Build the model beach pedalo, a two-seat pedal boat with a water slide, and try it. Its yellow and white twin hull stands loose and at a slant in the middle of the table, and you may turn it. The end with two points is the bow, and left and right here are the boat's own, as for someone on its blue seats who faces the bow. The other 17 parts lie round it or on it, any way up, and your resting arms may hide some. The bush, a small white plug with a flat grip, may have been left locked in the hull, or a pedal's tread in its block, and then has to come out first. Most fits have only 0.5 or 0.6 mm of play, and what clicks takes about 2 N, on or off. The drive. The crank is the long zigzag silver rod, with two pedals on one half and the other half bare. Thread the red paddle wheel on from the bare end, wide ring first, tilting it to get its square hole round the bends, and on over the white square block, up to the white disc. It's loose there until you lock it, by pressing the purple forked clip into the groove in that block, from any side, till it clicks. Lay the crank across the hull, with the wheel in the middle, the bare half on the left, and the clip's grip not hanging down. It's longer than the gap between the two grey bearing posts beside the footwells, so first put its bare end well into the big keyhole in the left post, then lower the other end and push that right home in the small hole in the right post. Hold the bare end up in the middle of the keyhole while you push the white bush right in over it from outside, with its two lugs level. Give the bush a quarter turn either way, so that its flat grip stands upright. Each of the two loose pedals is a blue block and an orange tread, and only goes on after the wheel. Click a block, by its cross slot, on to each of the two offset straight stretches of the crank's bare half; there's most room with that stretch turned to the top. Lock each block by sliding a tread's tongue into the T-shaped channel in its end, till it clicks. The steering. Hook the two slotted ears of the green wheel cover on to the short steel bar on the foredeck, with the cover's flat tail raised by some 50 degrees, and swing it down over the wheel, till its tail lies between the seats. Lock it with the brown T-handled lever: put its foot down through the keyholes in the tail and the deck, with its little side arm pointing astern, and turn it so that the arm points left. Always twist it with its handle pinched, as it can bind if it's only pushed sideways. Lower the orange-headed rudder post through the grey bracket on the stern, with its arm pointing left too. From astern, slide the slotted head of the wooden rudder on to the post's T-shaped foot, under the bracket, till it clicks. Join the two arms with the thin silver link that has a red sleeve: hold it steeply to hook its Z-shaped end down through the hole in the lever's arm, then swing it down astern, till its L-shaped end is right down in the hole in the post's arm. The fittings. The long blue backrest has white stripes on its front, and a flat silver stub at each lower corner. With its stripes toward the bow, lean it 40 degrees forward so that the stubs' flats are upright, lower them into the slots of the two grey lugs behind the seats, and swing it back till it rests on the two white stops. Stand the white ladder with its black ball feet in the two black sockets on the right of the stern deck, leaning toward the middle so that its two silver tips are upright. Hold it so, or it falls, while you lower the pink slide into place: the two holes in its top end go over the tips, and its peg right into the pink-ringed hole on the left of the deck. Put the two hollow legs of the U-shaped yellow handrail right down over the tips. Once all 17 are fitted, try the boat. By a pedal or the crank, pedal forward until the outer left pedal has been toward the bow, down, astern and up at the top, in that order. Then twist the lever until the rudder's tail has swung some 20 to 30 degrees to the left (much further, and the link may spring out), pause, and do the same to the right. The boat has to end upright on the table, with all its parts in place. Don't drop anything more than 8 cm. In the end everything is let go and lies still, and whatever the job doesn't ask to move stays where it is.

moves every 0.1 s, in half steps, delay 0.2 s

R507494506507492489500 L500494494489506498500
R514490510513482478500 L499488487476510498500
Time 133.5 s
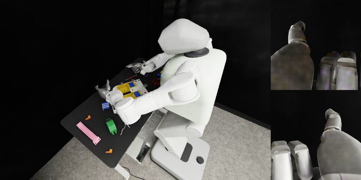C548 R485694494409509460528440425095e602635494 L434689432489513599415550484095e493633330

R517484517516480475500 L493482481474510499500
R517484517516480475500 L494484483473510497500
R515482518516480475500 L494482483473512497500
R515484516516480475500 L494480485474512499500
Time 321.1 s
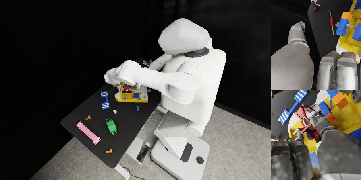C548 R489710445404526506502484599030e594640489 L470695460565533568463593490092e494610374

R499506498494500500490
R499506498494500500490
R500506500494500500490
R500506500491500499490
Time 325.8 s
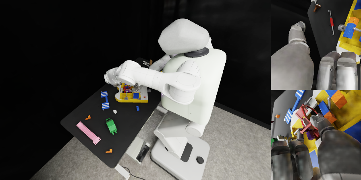C548 R489714447403525502503504600030e593644486 L470695460565533568463593490092e494610374

R502504506
R500502504
R500502504
R500502504
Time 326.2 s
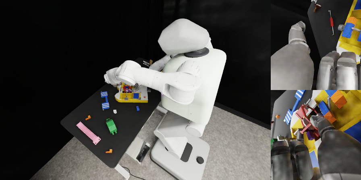C548 R489714447403525502503504600030e595646486 L470695460565533568463593490092e494610374

R500502504
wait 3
L490500495499504509460
L481500488497508516460
L475498486497508516461
L475500486497508516481
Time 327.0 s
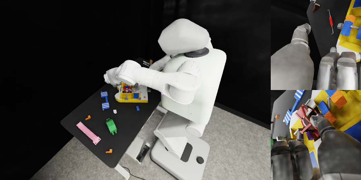C548 R489714448403525502503503600030e595646486 L468695459565538566458590490051e495609374

L484500491500506511493
L484500491499506509500
L480500486497506514500
L477500485497508516500
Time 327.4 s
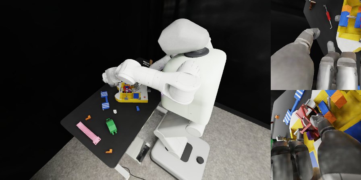C548 R489714448403525502503503600030e595646486 L464695456565544562449586492030e494608374

L475500486497508516500e494500489
L484502491498504511500e494502489
L482502487497504510500
L479502484496508512500
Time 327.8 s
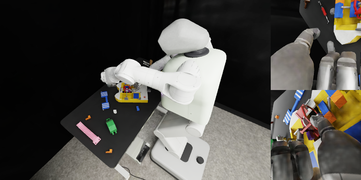C548 R489714448403525502503503600030e595646486 L460696454562552558440580492030e494607373

L478502483495508515500
L478502483495508515500
L483500489498506511500
L485500489497506510500
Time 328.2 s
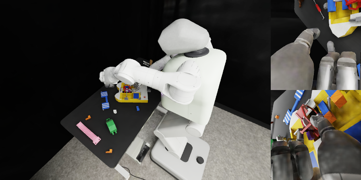C548 R489714448403525502503503600030e595646486 L456696451560559553433574493030e494607373

L481502484494508513500
L478500483495510515500
L478500483495510515500e494498489
L484500487497506510500e494500489
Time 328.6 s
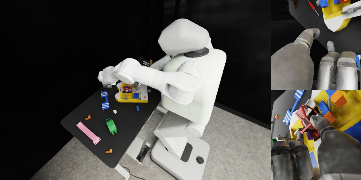C548 R489714448403525502503503600030e595646486 L452697447557567547426567496030e494606373

L484502485497504510500
L481502484496508512500
L478500483495510515500
L478500481495510515500
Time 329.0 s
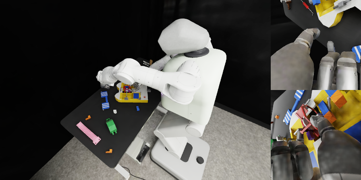C548 R489714448403525502503503600030e595646486 L448697444554573542420560498030e493605372

L484500487495506510500
L484500487495506510500
L481500484494508513500
L480500480494510513500
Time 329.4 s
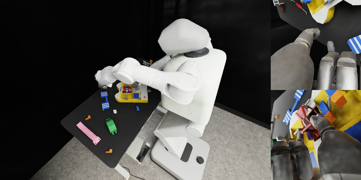C548 R489714448403525502503503600030e595646486 L445697441550578537416554500030e493604372

L480500480494510513500e494498489
L486500486497506510500e494500489
L485500484497506508500
L482498481493510511500
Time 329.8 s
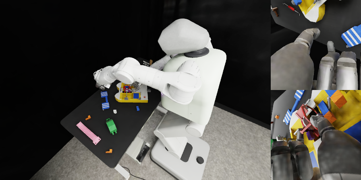C548 R489714448403525502503503600030e595646486 L441697437545584530411546504030e493604371

L481498479492512514500
L482500481494512513500
L487500488497508508500
L488498485495508508500
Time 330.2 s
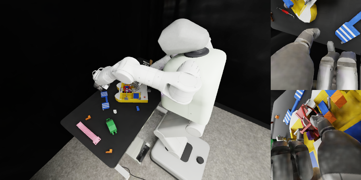C548 R489714448403525502503503600030e595646486 L437697433540589523408539509030e492602370

L486498480493510511500
L483498479493512511500
L483498479493512511500
L484498476492514512500
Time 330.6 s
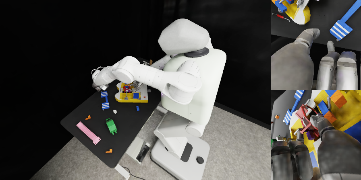C548 R489714448403525502503503600030e595646486 L434697428534593516406532515030e492601370

L486498475492516512500
L487498477492516512500e496494489
L488498479493512509500e495494487
L491498476495514508500
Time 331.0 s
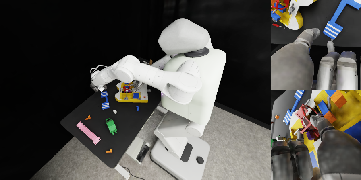C548 R489714448403525502503503600030e595646486 L431697423527596506406525524030e492600370

L496500474493518509500
L496498474491518510500
L496498484494512507500
L505500485496514506500
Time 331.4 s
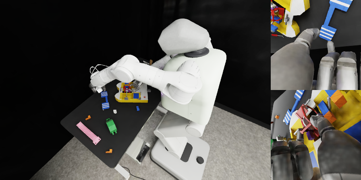C548 R489714448403525502503503600030e595646486 L430697418521598498408521533030e492597368

L511502479494520507500
L512500476491522505500
L508498486495514504500
L514500491497512503500
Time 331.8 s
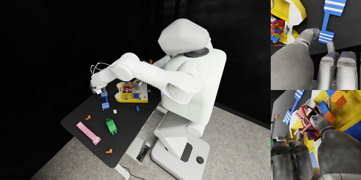C548 R489714448403525502503503600030e595646486 L432697414517598490412519544030e492594368

L522504490495516504500
L524504489495518504500
L524502489497518503500
L523504487496518506500e500484494
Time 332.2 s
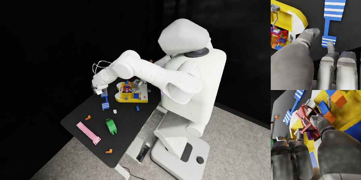C548 R489714448403525502503503600030e595646486 L436698411513598486417518553030e493591369

L521508488495518508500
L522508490495518510500
L518506491497516508500
L515508490495516510500
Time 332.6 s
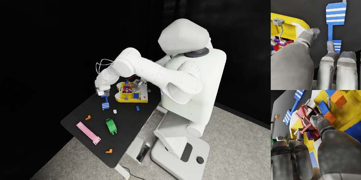C548 R489714448403525502503503600030e595646486 L441700409505598481424516563030e494588369

L516514485494520513500
L514514486494520513500e502494499
L511514485495520515500e499496498
L511516483496522517500
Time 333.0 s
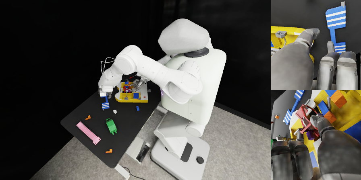C548 R489714448403525502503503600030e595646486 L444702406494597477432513572030e495586371

L510514486497520514500
L510514486496520512500
L508516482497522514500
L508514486496520512500e495504493
